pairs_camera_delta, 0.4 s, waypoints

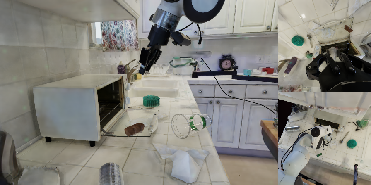R 20 -86 642, -37 84 40, -47 21 -86, 38. Camera 301, -3 -97 -23

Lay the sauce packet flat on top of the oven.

position x=-143 y=-7 z=+10 rotation rx=+5.1 ry=-14.3 rz=+8.8 grip=-38
